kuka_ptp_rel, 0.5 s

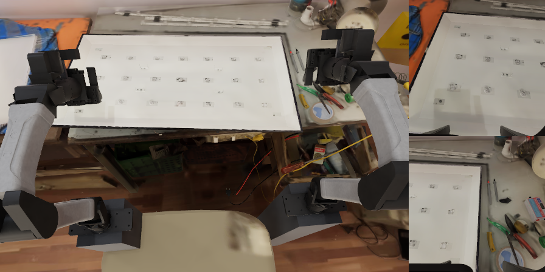R joints -4 72 72 -42 -1 -1, 334 -370 222, 75 -3 -66, -4 -100 0, 73. L joints 0 72 71 -42 1 0, 335 346 213, 73 -2 -68, -2 -100 1, 73. Camera -165 16 839, 47 -3 -88, -8 -100 -1

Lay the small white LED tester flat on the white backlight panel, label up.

R: PTP_REL {A1 -17.60, A2 13.52, A3 1.68, A4 10.23, A5 -13.89, A6 -13.32}
